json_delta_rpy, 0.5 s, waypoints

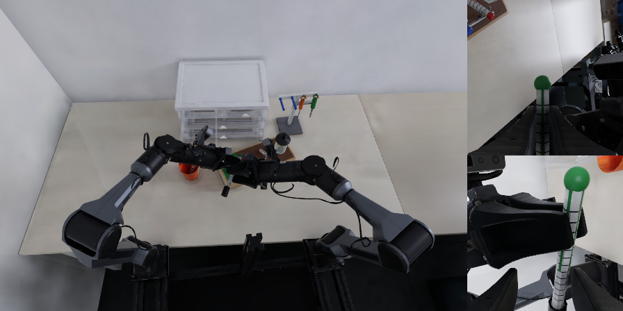R 176 5 297, 15 93 -34, -12 -32 -94, 43. L 221 0 284, 5 -87 -50, -20 -50 85, 10. Camera -159 30 990, 50 -3 -87, -5 -100 1

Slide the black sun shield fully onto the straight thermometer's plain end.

{"right": {"position": {"x": -29.3, "y": -15.8, "z": 3.1}, "rotation": {"roll": 0.1, "pitch": 2.5, "yaw": 5.4}, "grip": 0.44}, "left": {"position": {"x": 9.1, "y": -0.3, "z": 5.1}, "rotation": {"roll": -1.1, "pitch": -0.6, "yaw": 2.6}, "grip": 0.03}}
